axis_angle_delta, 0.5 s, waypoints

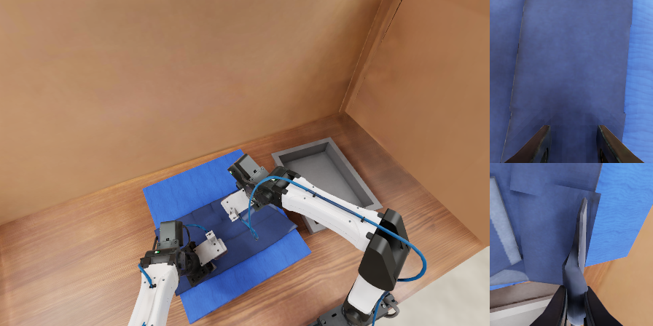R 411 -100 205, 54 -6 -84, 82 27 51, 12. L 281 87 107, 7 -50 -87, -99 -16 2, 32. Camera 30 85 905, 55 -25 -80, -41 -91 0

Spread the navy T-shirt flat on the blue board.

right position: -6.0 -1.2 1.2; rotation: 0.27 -0.83 -0.49 11.5; gripper: 0.0
left position: 0.0 0.0 0.0; gripper: 3.2
